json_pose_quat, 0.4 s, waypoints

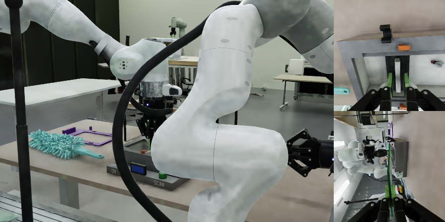R 354 -445 128, -2 100 -10, 1 -10 -100, 5. L 361 -51 76, -1 0 -100, -7 -100 0, 23. Camera -639 -652 458, 85 47 -22, 49 -87 0
{"right": {"position": [0.354, -0.445, 0.128], "rotation": [0.672, -0.741, -0.008, 0.005], "gripper": 0.005}, "left": {"position": [0.361, -0.051, 0.076], "rotation": [0.002, 0.999, -0.034, -0.006], "gripper": 0.023}}

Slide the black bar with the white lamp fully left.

{"right": {"gripper": 0.000}, "left": {"position": [0.364, -0.012, 0.072], "rotation": [0.002, 0.999, -0.035, -0.004], "gripper": 0.024}}
